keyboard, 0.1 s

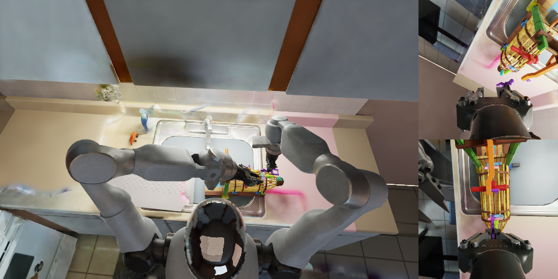R 276 1013 456, 8 99 -8, 7 7 100, 5. L 212 931 380, 72 69 11, -40 28 87, 29. Camera 1228, 1 85 52, 100 -1 0

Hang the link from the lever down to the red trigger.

R> a9 r3 w4 x5 L> d8 f1 s4 i1 e1 j1
